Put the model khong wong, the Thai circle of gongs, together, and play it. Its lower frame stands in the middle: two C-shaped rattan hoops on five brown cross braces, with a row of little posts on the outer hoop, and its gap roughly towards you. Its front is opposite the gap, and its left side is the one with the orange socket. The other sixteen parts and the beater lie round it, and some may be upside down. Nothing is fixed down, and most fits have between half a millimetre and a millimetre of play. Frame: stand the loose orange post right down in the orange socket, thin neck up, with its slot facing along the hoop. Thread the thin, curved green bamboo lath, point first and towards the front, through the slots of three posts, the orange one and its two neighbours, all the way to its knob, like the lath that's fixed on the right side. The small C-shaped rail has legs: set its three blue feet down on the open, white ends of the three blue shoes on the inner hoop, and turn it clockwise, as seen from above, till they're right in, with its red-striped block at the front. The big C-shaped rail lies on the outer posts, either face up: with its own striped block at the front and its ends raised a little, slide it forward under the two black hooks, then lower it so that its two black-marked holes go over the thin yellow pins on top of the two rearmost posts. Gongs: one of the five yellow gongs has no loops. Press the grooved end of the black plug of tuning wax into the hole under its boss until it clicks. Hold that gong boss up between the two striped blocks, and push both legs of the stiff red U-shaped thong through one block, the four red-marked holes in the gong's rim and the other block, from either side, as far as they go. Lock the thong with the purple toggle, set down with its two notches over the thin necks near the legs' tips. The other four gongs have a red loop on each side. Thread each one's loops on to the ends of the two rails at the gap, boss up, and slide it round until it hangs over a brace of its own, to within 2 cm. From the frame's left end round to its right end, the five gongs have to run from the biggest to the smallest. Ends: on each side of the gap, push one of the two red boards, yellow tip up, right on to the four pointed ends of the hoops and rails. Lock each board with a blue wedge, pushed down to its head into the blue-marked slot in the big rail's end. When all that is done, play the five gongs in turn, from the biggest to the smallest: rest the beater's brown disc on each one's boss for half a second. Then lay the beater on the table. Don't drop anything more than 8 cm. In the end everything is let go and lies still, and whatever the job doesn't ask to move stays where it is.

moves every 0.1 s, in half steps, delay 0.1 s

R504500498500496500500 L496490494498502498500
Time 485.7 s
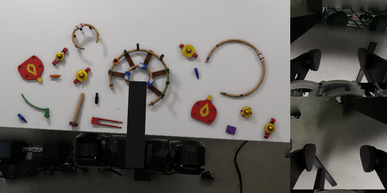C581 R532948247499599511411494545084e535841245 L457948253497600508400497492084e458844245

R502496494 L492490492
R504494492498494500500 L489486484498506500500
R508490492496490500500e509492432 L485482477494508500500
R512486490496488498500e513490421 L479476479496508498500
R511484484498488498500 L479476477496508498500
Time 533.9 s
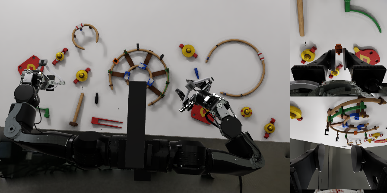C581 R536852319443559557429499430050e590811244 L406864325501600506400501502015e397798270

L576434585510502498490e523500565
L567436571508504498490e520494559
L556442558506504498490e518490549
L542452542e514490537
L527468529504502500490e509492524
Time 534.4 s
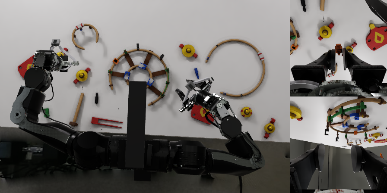C581 R536852319443559557429499430050e590811244 L419851339503599510400502502015e401798281

L513484513e504496510
L504496504
hold
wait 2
L508504504e504504508
L528516511496506500490e517510523
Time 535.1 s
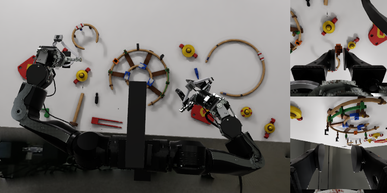C581 R536852319443559557429499430050e590811244 L421849341502599512400502502015e404798286

L559532522490514498490e536520547
L589546530484520499490e559528570
L614548535484526501490e578530583
L632544537484532505490e594526586
L638536534486536509490e606518586
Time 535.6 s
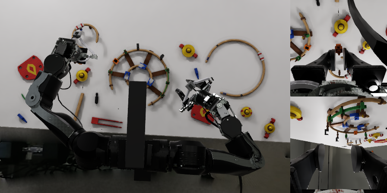C581 R536852319443559557429499430050e590811244 L440859346501600500401501517015e416802298

L635526530489536512490e613508577
L625514527493534514490e611500565
L609502521497532514490e600496552
L585496516499526512490e582492537
L552496510500516508490e553494522
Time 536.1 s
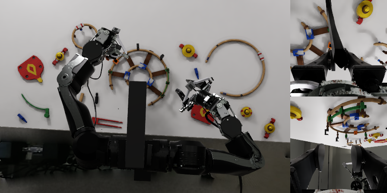C581 R536852319443559557429499430050e590811244 L467863352489599494409492542015e437804311

L522498505500506506490e524496509
hold
L496498502
L496498502
L496500502
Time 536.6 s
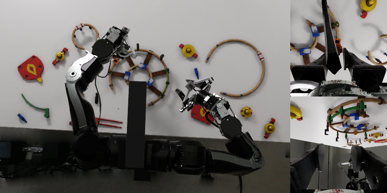C581 R536852319443559557429499430050e590811244 L469863352487599495411490544015e442803314

hold
hold
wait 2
L500508502502504498490e498506496
L500528506504514492490e498520490
L502554506505522486490e497536482
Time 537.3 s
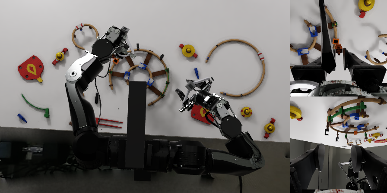C581 R536852319443559557429499430050e590811244 L469864354487599498413490548015e442805313

L502572498503524482490e499548474
L503572488501520482490e497548472
L505552486499512486490e497534478
L504526490500504492490e497518488
L502508496
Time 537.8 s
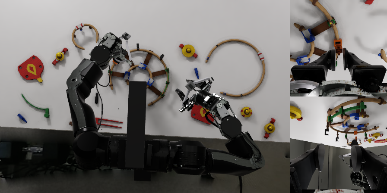C581 R536852319443559557429499430050e590811244 L469877353498600501420498561015e442812309

hold
hold
hold
hold
hold
hold
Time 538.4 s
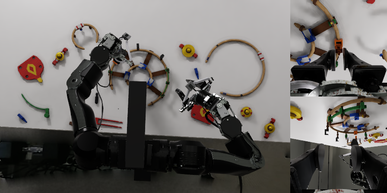C581 R536852319443559557429499430050e590811244 L470876353499600501420498560015e442813309

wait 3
L500502500
L500504500
L500506498
L502506498498502500490
L502506498
L500506500
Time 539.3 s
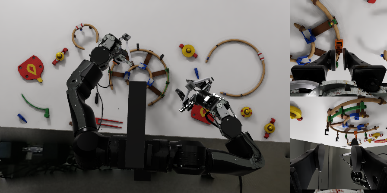C581 R536852319443559557429499430050e590811244 L469877353499600501420499560015e442813308

L504506500
L504506500
L504504498
L502504498
hold
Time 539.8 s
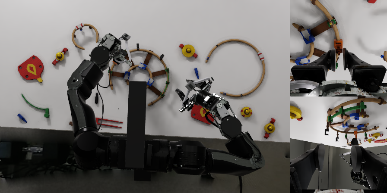C581 R536852319443559557429499430050e590811244 L469878353499600501420499560015e443813309

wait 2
L502504500
L502508500
L502508500
L500508498
L500508500
L498508500
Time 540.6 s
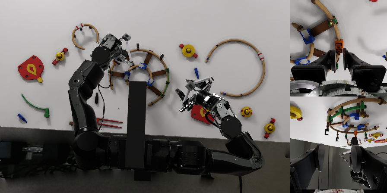C581 R536852319443559557429499430050e590811244 L470880353500600501420499561015e444813309

L500506500
L500506498
L502506498
L502508498
L502508498
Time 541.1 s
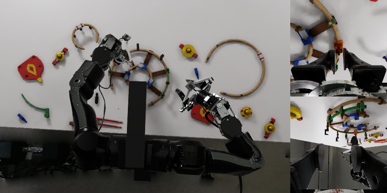C581 R536852319443559557429499430050e590811244 L469881353499600501420498560015e445814309

L502508498
L502506498
L502506498
L502506498
L502508498
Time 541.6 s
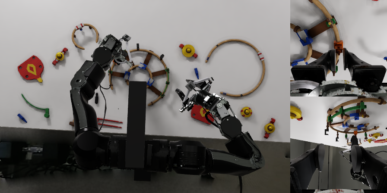C581 R536852319443559557429499430050e590811244 L469882353499600501420498560015e445814309

L502506498
L502504498
hold
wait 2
L502500498500502502516
L502500498500502502516
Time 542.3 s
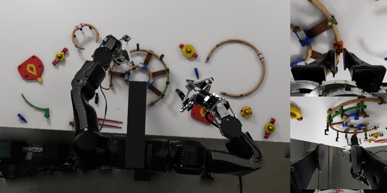C581 R536852319443559557429499430050e590811244 L470883353499600501420498561017e446814308

L500500498500500500513
hold
hold
hold
hold
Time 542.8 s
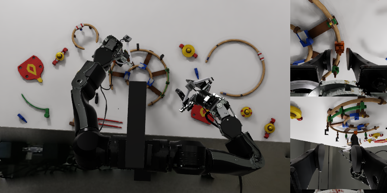C581 R536852319443559557429499430050e590811244 L470883353499600501421498561029e446814308

L500488502
L500476500
L496468502
L494464506
L494464508
L496464508
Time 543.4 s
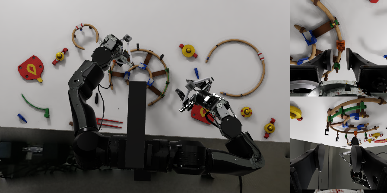C581 R536852319443559557429499430050e590811244 L470877352498600500421499562029e443813309

L494464506
L494468506
L494468506502498500509
L496466506502498500509
L498464506502498500506
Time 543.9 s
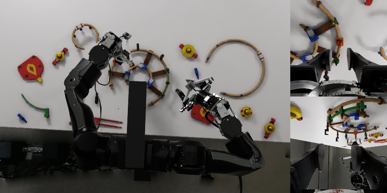C581 R536852319443559557429499430050e590811244 L470870352498600500421498562037e440811309

L496464506
L496464506
L496462506
L496462506e484470511
L498466506e486470511
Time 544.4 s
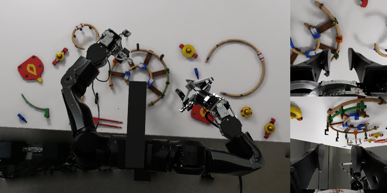C581 R536852319443559557429499430050e590811244 L471863352499600500421500561038e438808310

L492480508
L494490506
L496498502
L496498502
L496498502
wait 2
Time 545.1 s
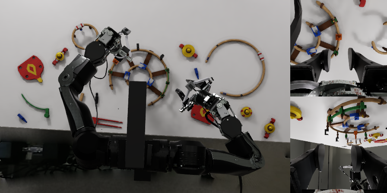C581 R536852319443559557429499430050e590811244 L470860353499600501421498561038e437805311

hold
hold
L504504494498498496500e496506496
L513516477495492486500e487522485
L522528459495484474500e475542465
L523540439492478464500e462562446
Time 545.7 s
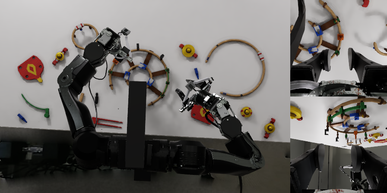C581 R536852319443559557429499430050e590811244 L472862350507600500418505557038e434808307

L517540427490470460500e453570426
L505532424492462460500e448570410
L489520428494456462500e446564398
L469508433497454468500e443552390
L453500440501456476500e447536390
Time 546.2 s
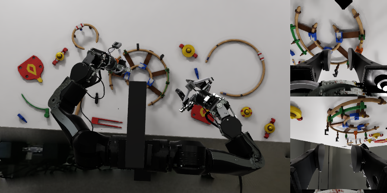C581 R536852319443559557429499430050e590811244 L474865335538592505411535528038e424821289

L446494446503460484500e452522398
L446492454502466490500e460510412
L457492466502474496500e471502433
L471494477502484498500e482500459
L488498489500492500500e491500478
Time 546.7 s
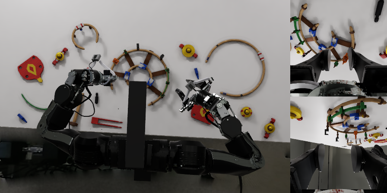C581 R536852319443559557429499430050e590811244 L464863326543588518410543506038e415825272

L494500496
hold
hold
hold
L496504500e500502492
L486510501504492498500e501508480
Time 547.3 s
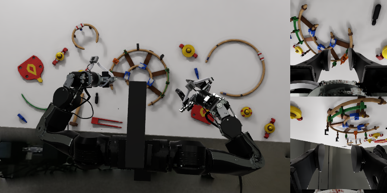C581 R536852319443559557429499430050e590811244 L463863326543589518410543505038e414825268

L472522499506484500500e502512462
L456534490506478502500e504516444
L439544481506474504500e503516428
L421552469508468506500e504514412
L402556454506464512500e506508402
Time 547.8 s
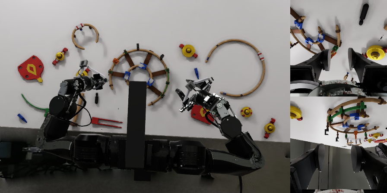C581 R536852319443559557429499430050e590811244 L450869326535587535409540491038e415827256

L381558435503464518500e508500394
L369552419503464522500e507488392
L360542406501464528500e507478392
L358530396497468530500e506468398
L365516394497474532500e506464408
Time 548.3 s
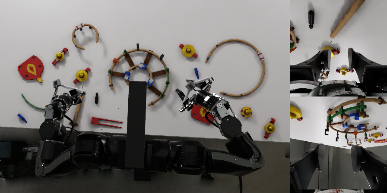C581 R536852319443559557429499430050e590811244 L418878310504588546409522466038e416824234

L376504399495478532500e507460420
L398498408495484526500e505462434
L423492427495490522500e504468452
L454496450497494514500e505480468
L483500475e503492486
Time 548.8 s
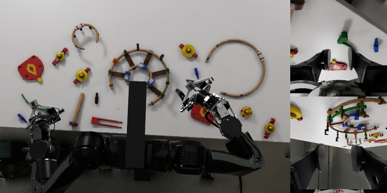C581 R536852319443559557429499430050e590811244 L395876293479587544411501454038e416817220

L498502490
hold
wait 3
L500510498
L498516500
L500520500
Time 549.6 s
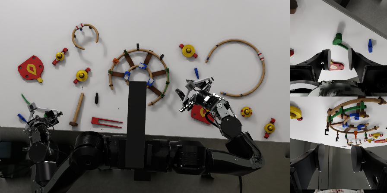C581 R536852319443559557429499430050e590811244 L394877291478587544411501454038e417817219

L502518504498500498500
L504516504
L502514504
L502514504
L502514504
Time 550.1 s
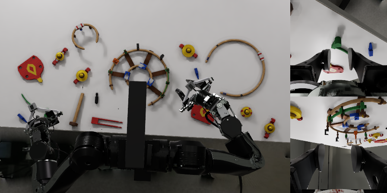C581 R536852319443559557429499430050e590811244 L394880292478587543411501454038e417818220

L504512504
L504510502
L502510502
L502510502
L502510502
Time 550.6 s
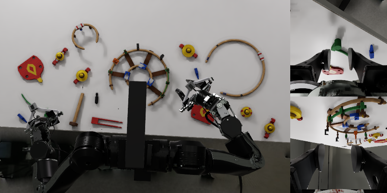C581 R536852319443559557429499430050e590811244 L394882292478587543411501453038e418819221

L504508502
L504508502
L504508502
L502508502
L502508502
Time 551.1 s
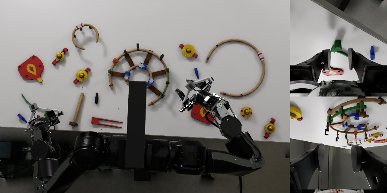C581 R536852319443559557429499430050e590811244 L394884292478587543411501454038e418820222

L502508502
L504508502
L504508502
L504508502
L502508502
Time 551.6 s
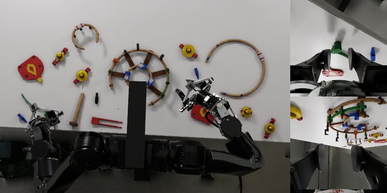C581 R536852319443559557429499430050e590811244 L394885292478587543411501453038e418820222

L504506502
L504504502
L504504502498500498461
L502502502498500498461
L502502502498500498475
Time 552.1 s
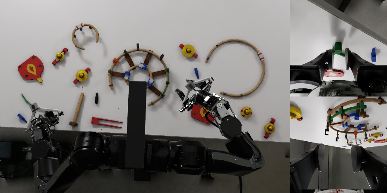C581 R536852319443559557429499430050e590811244 L394885293478587543411501454016e418821222

L502502500500500498484
L502504498500500498484
L502502498498500500484
hold
hold
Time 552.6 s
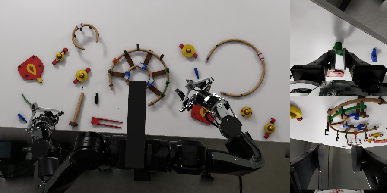C581 R536852319443559557429499430050e590811244 L394885293479588543411501454016e418821223

hold
hold
L502490498
L502478496
L500468496
L494464496
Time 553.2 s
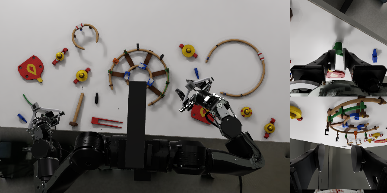C581 R536852319443559557429499430050e590811244 L396884292480589541411502454016e418820222

L490460500
L490464502
L492464502
L494464500
L492462500
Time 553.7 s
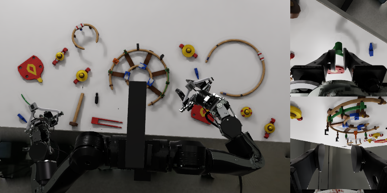C581 R536852319443559557429499430050e590811244 L396877291480589541411502454016e416816219

L492462500
L492460502
L492464502
L492476504
L492486504
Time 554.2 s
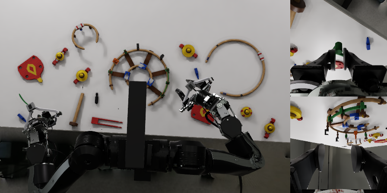C581 R536852319443559557429499430050e590811244 L396870290480589541411502454016e415814217

L492492504
L492492504
L492492504
L492492504
L494494504
L496494504
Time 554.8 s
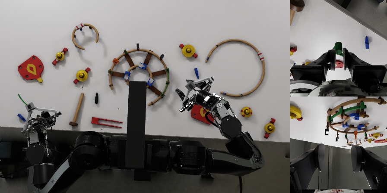C581 R536852319443559557429499430050e590811244 L395870290479588542411501453016e415813217

L498496502
hold
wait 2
L516506503502504498490e504504500
L557518512506516496490e512512497
L615534521510534490490e524522495
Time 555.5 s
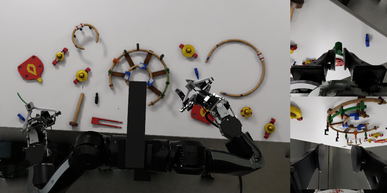C581 R536852319443559557429499430050e590811244 L397870292480587545410501457016e417814217

L679540527517550479490e536532494
L723526531527556469490e542538494
L749500528532558463490e548540496
L749470522536554458490e548538498
L729448512538546456490e544534500
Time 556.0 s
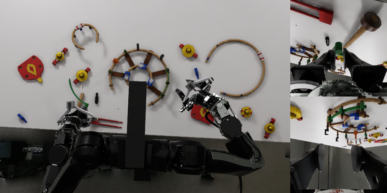C581 R536852319443559557429499430050e590811244 L448872298524574563404527505016e424820216

L682440504532536463490e536528502
L616456499519522475490e526518503
L550478502510510490490e512510501
L516494501
L506498502
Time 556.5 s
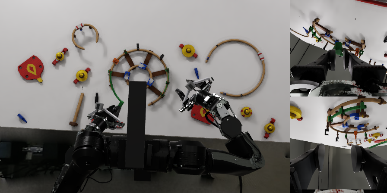C581 R536852319443559557429499430050e590811244 L472864299547557567412541526016e429824216

L508498500
L508498500
L506498500
L504500500
hold
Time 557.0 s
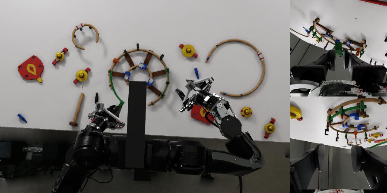C581 R536852319443559557429499430050e590811244 L473864299547557567413541527016e429825216

hold
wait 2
L502506500498500502490e504504502
L504520498492500510490e510510506
L506538498485498521490e520520511
L506548500481496529490e531530517
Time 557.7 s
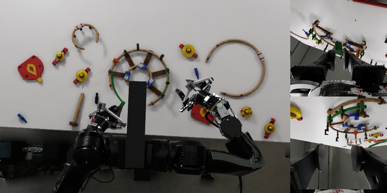C581 R536852319443559557429499430050e590811244 L473868298543564564410535525016e432827217

L508548504479494533490e541536524
L508544506479490535490e545538528
L510532510481486533490e547538534
L510520512481484527490e548536536
L513510513485482523490e546532536
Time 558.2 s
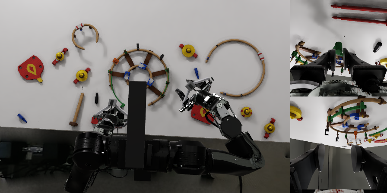C581 R536852319443559557429499430050e590811244 L474878298515584553401509513016e441834223

L513502513491482516490e541526532
L514498509492486510490e533518525
L508498506494490506490e521512517
L506498504e508506508
hold
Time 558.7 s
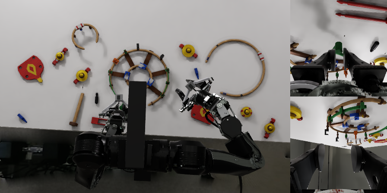C581 R536852319443559557429499430050e590811244 L476878301501587549400500502016e448839229

hold
L498502496
L498502496
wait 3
L498502500500502500490
L496502502
L494500504500504500490
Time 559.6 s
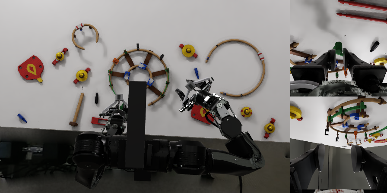C581 R536852319443559557429499430050e590811244 L476878300501587548400501502016e448839229

L492500504
L492498506502506500490
L492498506
L490498508
L490498508502504502490
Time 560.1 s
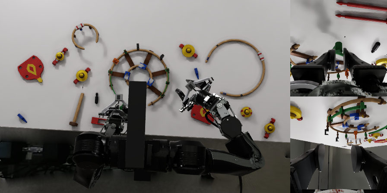C581 R536852319443559557429499430050e590811244 L475878300503588548400501505016e446839230

L492496510
L490496510504504500490
L492498508
L488498506502504502490
L492498504
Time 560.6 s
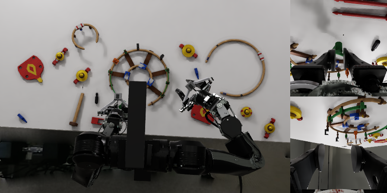C581 R536852319443559557429499430050e590811244 L475878301505587549400501508016e444839230

L494498504
L496498504
L496498504
L496498504
hold
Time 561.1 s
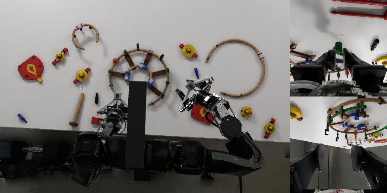C581 R536852319443559557429499430050e590811244 L474878302505587549400500509016e444839231

hold
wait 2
L498500502
L496500502500504500490
L496500504
L494500504500504500490
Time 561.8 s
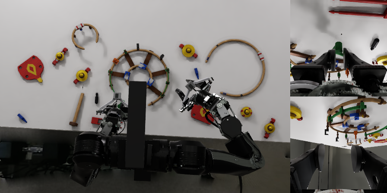C581 R536852319443559557429499430050e590811244 L473878302506587549401500510016e443839231

L496500504
L494500504500504500490
L496498502
L496498504
L496500502500502500490
